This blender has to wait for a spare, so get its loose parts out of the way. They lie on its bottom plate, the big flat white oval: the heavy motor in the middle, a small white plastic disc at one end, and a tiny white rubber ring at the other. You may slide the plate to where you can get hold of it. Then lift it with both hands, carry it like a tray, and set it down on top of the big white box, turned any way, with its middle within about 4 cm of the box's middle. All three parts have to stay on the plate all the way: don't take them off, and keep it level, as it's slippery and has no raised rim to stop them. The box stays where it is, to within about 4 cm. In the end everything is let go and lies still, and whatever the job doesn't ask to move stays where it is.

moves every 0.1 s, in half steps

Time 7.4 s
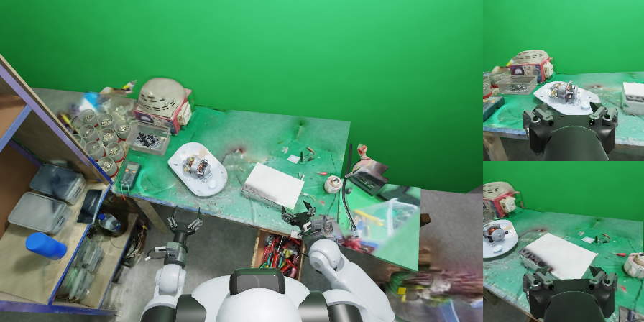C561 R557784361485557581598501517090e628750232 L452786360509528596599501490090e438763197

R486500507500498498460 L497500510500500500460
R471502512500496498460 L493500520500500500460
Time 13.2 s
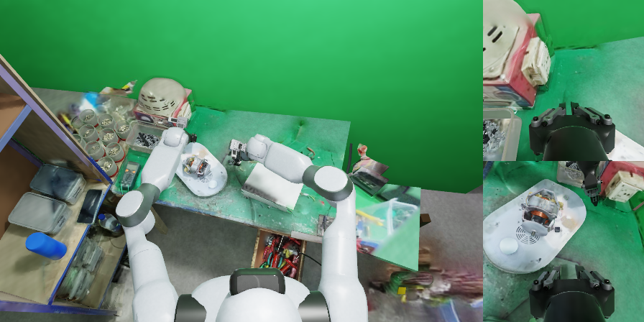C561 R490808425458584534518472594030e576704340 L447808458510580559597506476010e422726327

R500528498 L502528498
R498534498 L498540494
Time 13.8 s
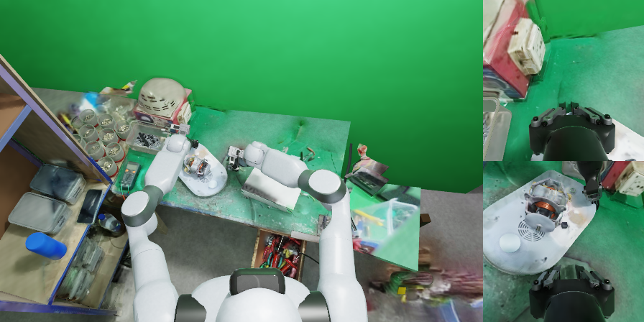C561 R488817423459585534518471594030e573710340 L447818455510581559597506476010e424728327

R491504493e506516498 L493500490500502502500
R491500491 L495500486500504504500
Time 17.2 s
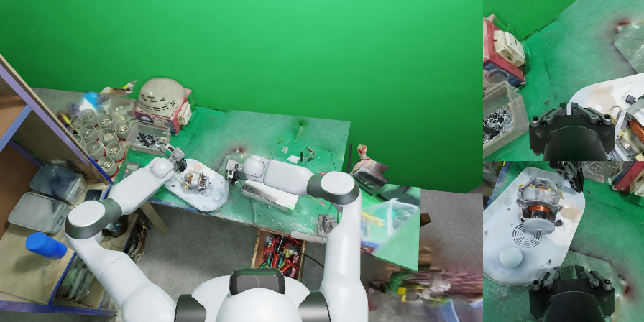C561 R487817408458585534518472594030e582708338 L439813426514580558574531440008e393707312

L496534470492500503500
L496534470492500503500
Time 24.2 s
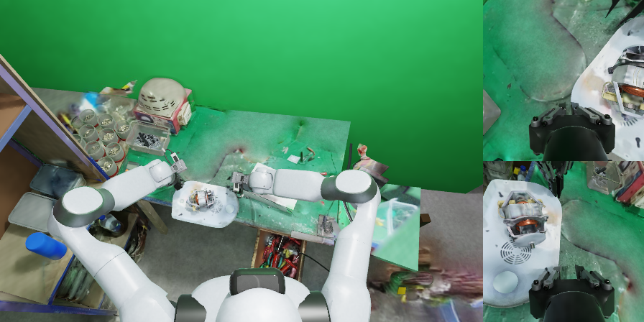C561 R491809395453580538515465592030e593698335 L438812396513594532548522415012e395681312

R530446462527482512500 L481442487526514498506e450466435
R521458454527482514500 L488454477528518498500e451478433
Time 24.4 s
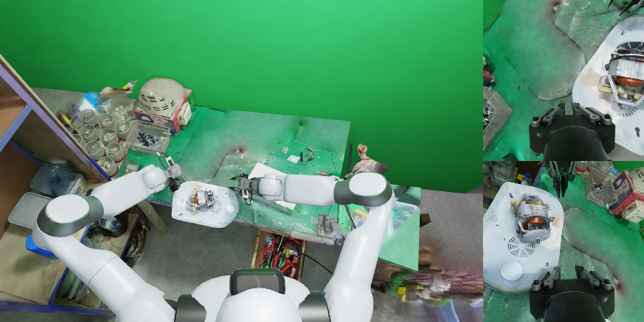C561 R493804391446573543510456589030e601696331 L437806394516590540543530415015e389679305

R518472445525482512505 L486464467528518498506
R519476449527484512505 L485470463528516498500
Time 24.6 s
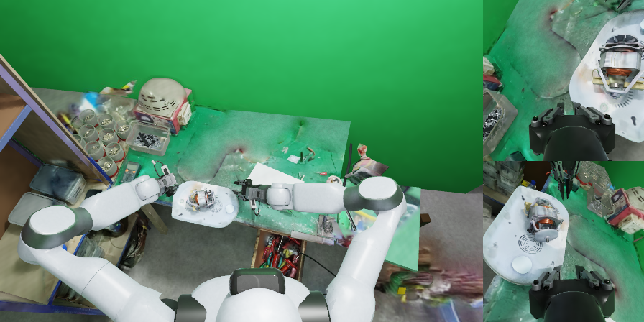C561 R496802386440566546507447585032e607696328 L435804390519586548537539415018e384678297

R512478445529484512505 L487474461528516500506
R514486441529484510500 L489476457530516500500
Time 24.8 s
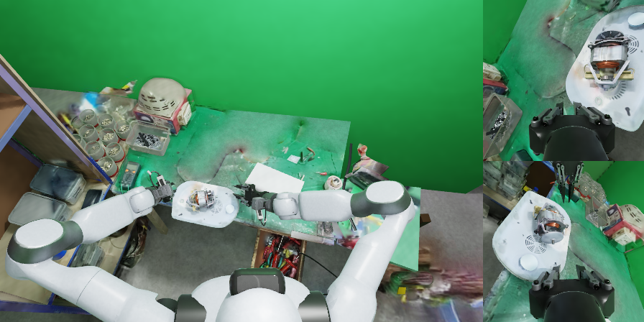C561 R497799380435558549504438578034e612697325 L434801385522581555531548418022e379680289

R510492435529484510500 L491480455530516500506
R510494437529486510500e536532470 L491486451530514500500
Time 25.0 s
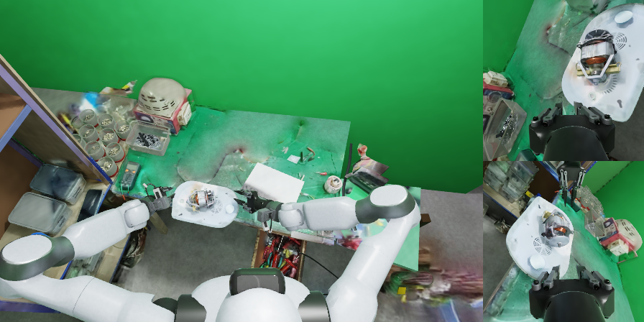C561 R498798374430549551502429570035e616699322 L433800380526574562526556422025e375683279

R508498435529488508500e532540472 L493488450532514502506e463552394
R506500437529490508500 L494492446532512502500e470562388
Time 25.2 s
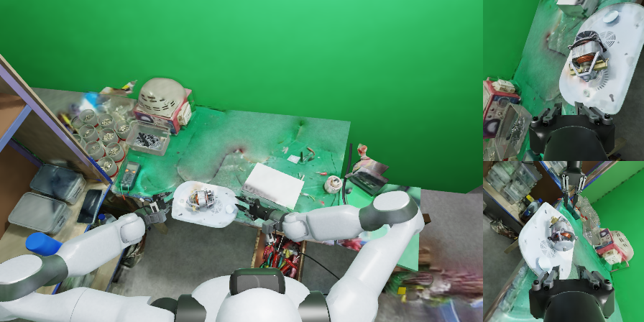C561 R498798367426541553501421562035e619703319 L432799375528567569520566428028e371688268

R502506436529490508506 L496494446532510502506
R504510438528492506506 L496500442532512504500
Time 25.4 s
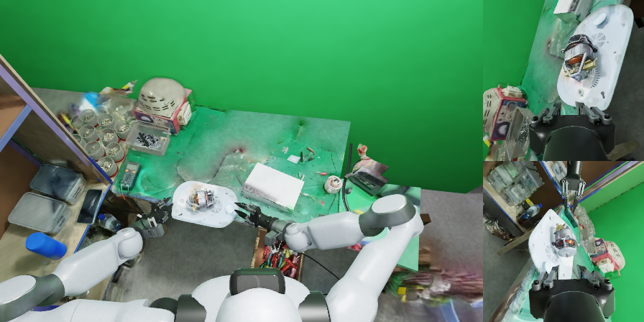C561 R498798361423533554501415552038e619708318 L432799368531558575516575435032e369694258

R500516440528494504505 L500504444534510504506
R496516442528496504500 L498510446532508504500
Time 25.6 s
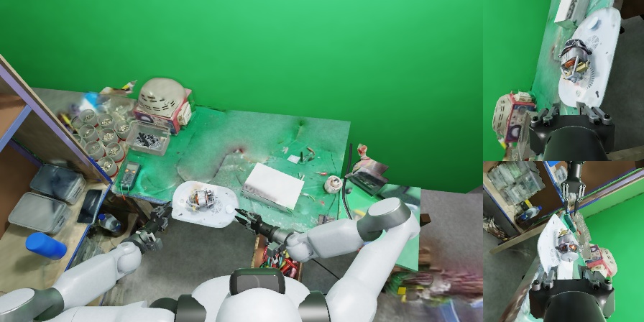C561 R498799354421525556502410543041e618713318 L433799363533548581513583445035e369696255

R492522442528498502500 L504520440531510508506
R490526447528498500500 L504526442531510510505
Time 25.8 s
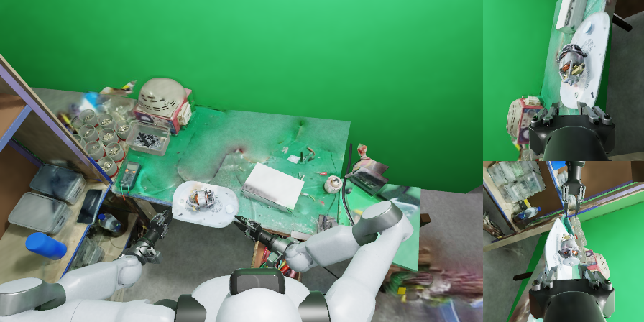C561 R497801348421519558502405533042e616720318 L433799357535538586510589456038e370695264

R483532451528500500505 L514540439529510510507
R481536457528502498505e473584486 L516544445531508510505
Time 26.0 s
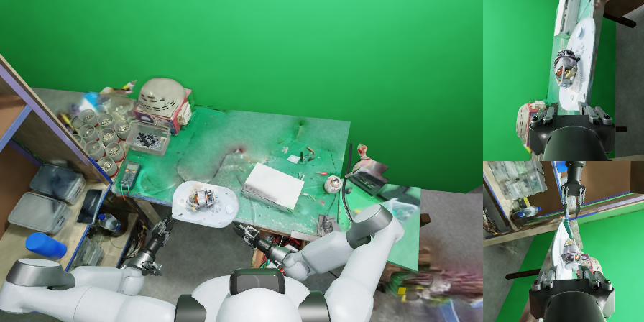C561 R496805343421513559501403523044e613727318 L435802351536529589505594467042e372698276

R486522477514502499500e489550485 L512532469516506505500
R488518495512506497500 L511532481514504505500e514556525
